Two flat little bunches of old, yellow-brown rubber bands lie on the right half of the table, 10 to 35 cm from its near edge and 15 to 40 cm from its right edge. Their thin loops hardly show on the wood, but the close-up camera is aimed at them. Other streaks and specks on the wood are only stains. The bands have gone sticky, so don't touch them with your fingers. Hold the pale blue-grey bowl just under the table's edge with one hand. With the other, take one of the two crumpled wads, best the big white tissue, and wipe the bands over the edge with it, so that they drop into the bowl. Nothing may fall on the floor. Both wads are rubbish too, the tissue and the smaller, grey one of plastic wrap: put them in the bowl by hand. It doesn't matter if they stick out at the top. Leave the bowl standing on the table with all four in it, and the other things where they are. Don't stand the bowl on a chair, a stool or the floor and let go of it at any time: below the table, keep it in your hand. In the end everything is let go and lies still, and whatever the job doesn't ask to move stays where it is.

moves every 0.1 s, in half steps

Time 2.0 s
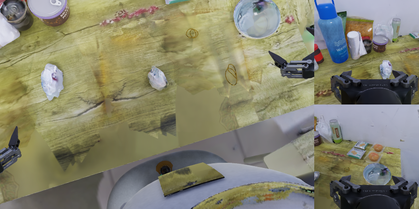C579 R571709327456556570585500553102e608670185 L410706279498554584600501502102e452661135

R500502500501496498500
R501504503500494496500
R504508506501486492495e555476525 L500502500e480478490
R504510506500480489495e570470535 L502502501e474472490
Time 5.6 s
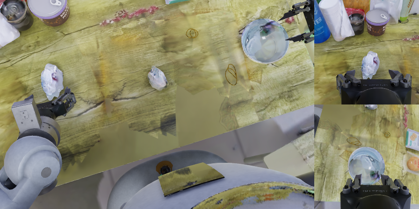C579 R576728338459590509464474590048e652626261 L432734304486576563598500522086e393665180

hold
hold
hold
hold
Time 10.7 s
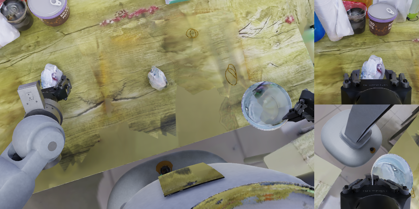C579 R576738281462591484418475552003e650636223 L428747315484576563597500524062e392669193

R492496429499476502497e500468477 L500502500500500500490
R497498428499474502497e503460486 L500502500500500500490e490488509
R495498428497474501497 L501502498500500500490e488486510
R492510431499474502497 L498500499500500500490
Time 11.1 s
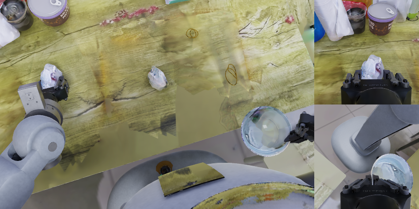C579 R577739268466591478410475536003e650631220 L428747315484576563597500524049e390668194

R487522431499472502497 L500500500500500500490
R486516452497482503497e514464537 L500500500500500500490
R481530472497484503497e525464588 L503502499500500500490
R485554477498478499497 L500500500500500500495
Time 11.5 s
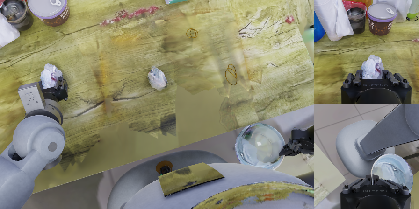C579 R574745260469591473406474523003e652627229 L428747315484576563597500524045e390668194

R488540476497486501497 L500500500500500500495e490488509
R486540491499490502497e508486612 L500498500500500500495e490488509
R479558499499488502497e498470695 L500496500500500500505
R490558492496484499497 L502494501
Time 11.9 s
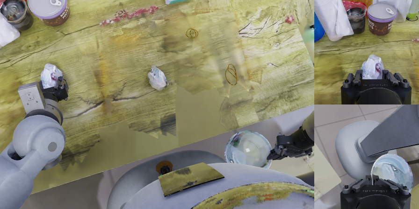C579 R569755259468590471405472517003e651624257 L428747315484576563597500524045e389667195

R495556496497484497497 L508486503
R496564492498478495497 L512478507500504500500
R488552485496484499497 L514478509
R474542495498488499497 L526476516500510500500
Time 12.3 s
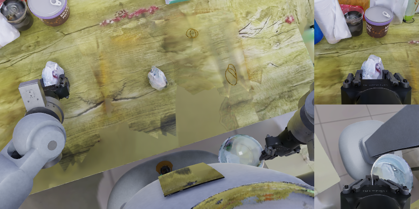C579 R568766259474591467404475507003e634622298 L431744316486576563598500522045e389667197

R460544509500488500497e411538597 L541474522500516500500
R444530518499488502497e403528596 L561478531503526499500e491496537
R446516520500488500497 L569490532501532498500e488494543
R460506515500492500497 L541496522499522502500
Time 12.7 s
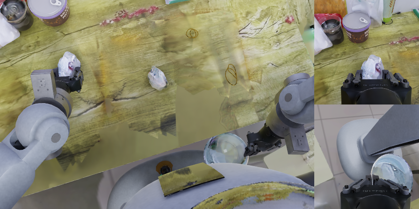C579 R558771262476591466403474500003e619627313 L442740321497576565600499505045e388667202

R465502513e445500539 L538500523499520502500
R465500513498496499497e438496541 L559504526500530500500
R471498515500494500497 L547500524500524500500e488486545
R478500513 L543502522500522500500e486480550
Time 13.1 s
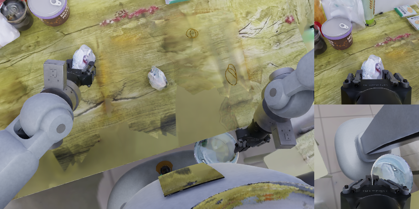C579 R552772265477591465403475498003e610627319 L452740326509576564599499487045e388667209

R483498506499498502497e462492522 L555500529500530500500
R485498505e457490525 L542502524499524502500
R497500503 L542502526502522501500
L556504527500530500500e495484560
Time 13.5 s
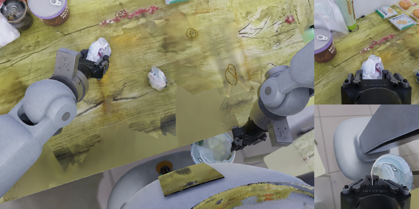C579 R550772266477590464403474497003e605626322 L463741331522576562595499468045e388667218

L545502523500524500500e490474560
Re474490514 L539500527501522503500
Re467490515 L554504526499530502500
L544502525500524500500
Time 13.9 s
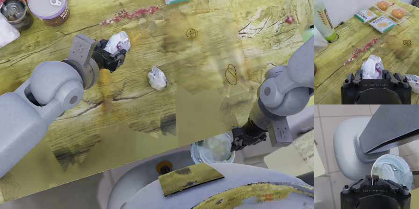C579 R550772265477590464404474497003e602626323 L474740336533576557587499450045e388664230

L537502527499522502500e500472562
L552506526499528502500e506466577
Re470492512 L543498529502524501500
Re467490515 L537504527501522503500
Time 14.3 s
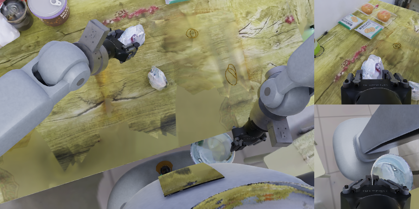C579 R550771265476590464404474497003e600625324 L484741341542576550577499436045e390660242

L549506529499528502500
L542500526500524500500e514464567
L534504530502522501500e515456569
Re475494510 L545506529501528503500
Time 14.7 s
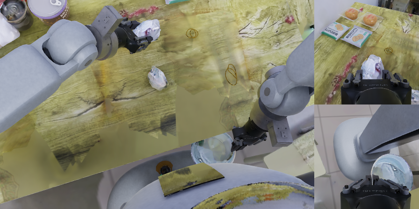C579 R550772265477590464403474497003e598625325 L495741345551576541563499422045e394656255

Re472492511 L539502527501524503500
L533502531501522503500
L546506532499528502500
L538500529500522500500e539468561
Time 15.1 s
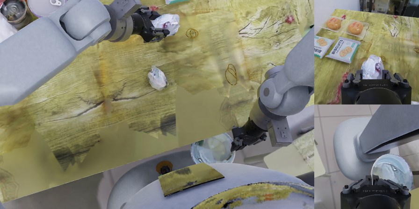C579 R550772266477590464403474497003e595624326 L507741350559575530547499412045e403653267

L529502532501520503500e539468557
Re476494508 L530508528501524503500
Re473494509 L538502529502522501500
L508504524501510503500
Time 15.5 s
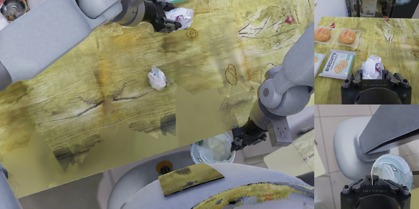C579 R550772266477590464404474497003e593623327 L515741354562575521533499406045e412649277

L506502519501510503500
L512502515501512503500
L515500518502512501500
L507502515502508501500
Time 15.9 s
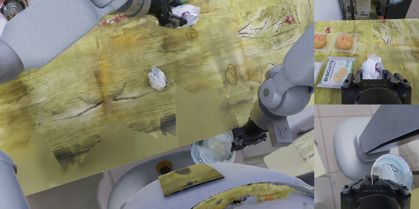C579 R550772265477590464403474497003e592623327 L519741356564575516525499403045e417649281

Re478496507 L499502515501506503500
Re476494506 L500500511501506503500
L500498511502506501500
L501500509
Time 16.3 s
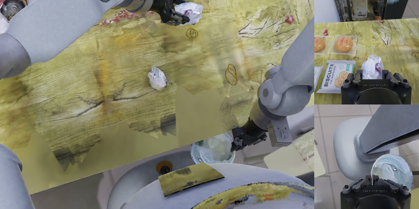C579 R550771266477590464404474497003e590623328 L521741357564575513522499402045e420648283

L500502511501504503500
L503500510501506503500
L497498508
Re486496503 L491500507
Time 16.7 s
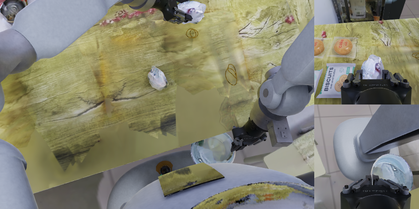C579 R550771265477590464404474497003e589623328 L523742358564576512519499402045e423648285

Re488496504 L490500505
L490500503
L492500504
L492500504
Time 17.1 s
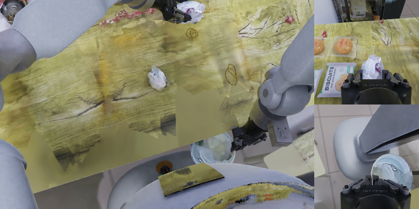C579 R550771266477590464404474497003e588623328 L522742358564576512519499402045e423648285

L493498502
L496498500
hold
hold
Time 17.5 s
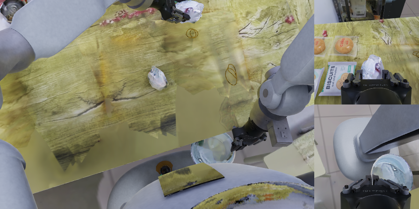C579 R550771266477590464404474497003e588623328 L521742359564576512519500402045e423647285

hold
L502504501
L504510501
L508520503
L512530502
L510530502
